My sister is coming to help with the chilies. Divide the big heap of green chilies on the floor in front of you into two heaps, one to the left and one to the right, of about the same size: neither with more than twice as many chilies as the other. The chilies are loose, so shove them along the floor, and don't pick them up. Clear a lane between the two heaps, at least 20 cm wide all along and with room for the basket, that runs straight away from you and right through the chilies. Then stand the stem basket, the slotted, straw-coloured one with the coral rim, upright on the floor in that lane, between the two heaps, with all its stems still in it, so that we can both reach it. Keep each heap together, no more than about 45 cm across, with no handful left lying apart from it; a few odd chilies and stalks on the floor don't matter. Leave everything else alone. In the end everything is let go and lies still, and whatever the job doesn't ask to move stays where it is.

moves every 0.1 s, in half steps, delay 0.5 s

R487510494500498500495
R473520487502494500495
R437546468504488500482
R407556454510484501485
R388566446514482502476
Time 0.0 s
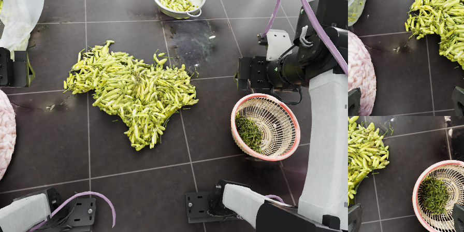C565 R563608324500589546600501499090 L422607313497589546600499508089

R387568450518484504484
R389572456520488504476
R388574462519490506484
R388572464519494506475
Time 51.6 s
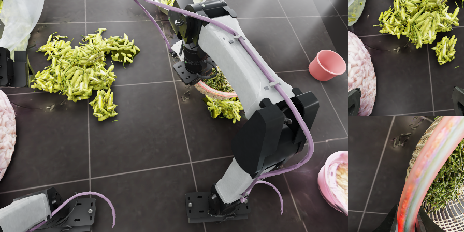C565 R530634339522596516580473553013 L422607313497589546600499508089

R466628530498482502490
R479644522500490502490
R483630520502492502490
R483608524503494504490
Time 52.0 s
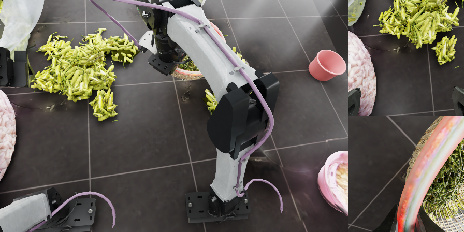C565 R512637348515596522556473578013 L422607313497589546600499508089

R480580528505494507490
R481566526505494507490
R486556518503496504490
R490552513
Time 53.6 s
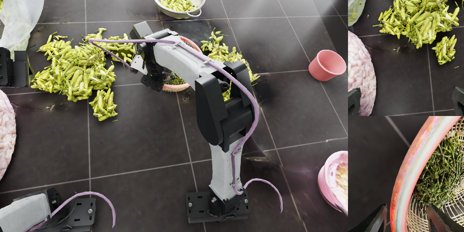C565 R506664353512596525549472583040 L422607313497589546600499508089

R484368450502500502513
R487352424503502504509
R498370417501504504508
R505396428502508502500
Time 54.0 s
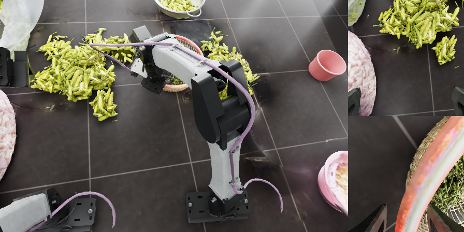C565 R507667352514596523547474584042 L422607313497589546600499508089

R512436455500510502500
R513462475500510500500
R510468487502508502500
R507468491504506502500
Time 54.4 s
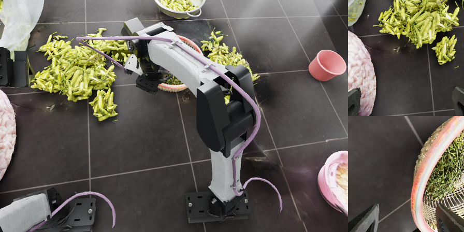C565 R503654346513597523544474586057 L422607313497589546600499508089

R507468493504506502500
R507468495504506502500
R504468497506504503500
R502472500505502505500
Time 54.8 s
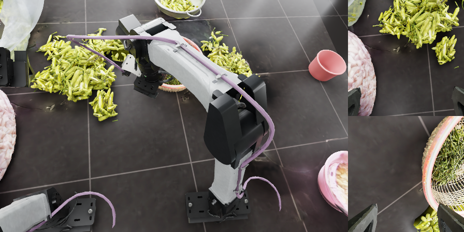C565 R503647339513597522544475586059 L422607313497589546600499508089

R500482502
R500494502
R500504502
R500506502
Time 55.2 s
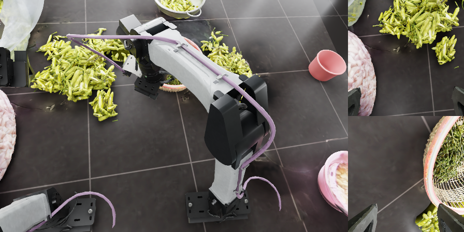C565 R503646338514597521546475585059 L422607313497589546600499508089

R500506502
R500506502
R500506502
R500506502
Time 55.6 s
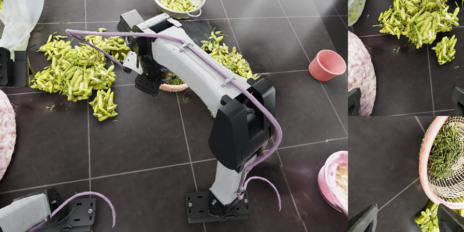C565 R504643338512597523547474584059 L422607313497589546600499508089

R500506502
R500506500
R500506500
R498506500
R498506500
R500506500
R500506500
R500506498
R500504498
R500506498
R502504498
R500504498
R500504498
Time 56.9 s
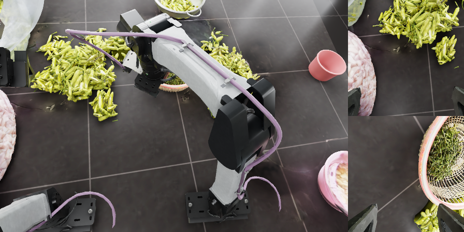C565 R503643339512596524547474584059 L422607313497589546600499508089

hold
hold
hold
hold
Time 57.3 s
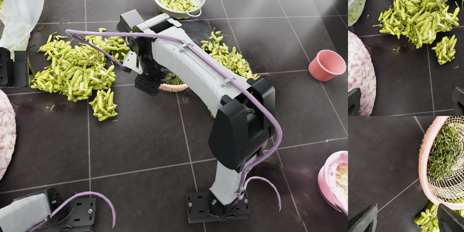C565 R503643339512596524547474584059 L422607313497589546600499508089

hold
hold
hold
hold
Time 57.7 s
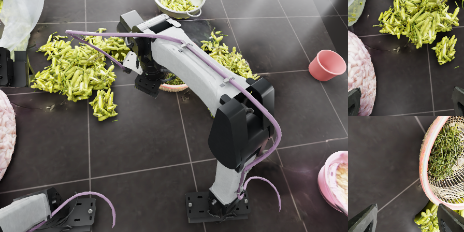C565 R503643339512596523547474584059 L422607313497589546600499508089

done
